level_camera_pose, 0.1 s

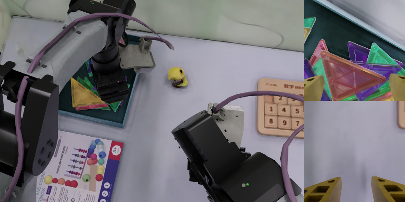R 113 680 151, 5 91 41, 99 -1 -11, 33. L -93 787 351, -1 100 -1, 29 -1 -96, 73. Camera 817, 0 94 35, 100 0 0
R528670288505591541599499489033 L477697338499600499529499404073

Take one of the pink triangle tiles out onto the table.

R528670288505591541599499489034 L477697338499600499529499404065
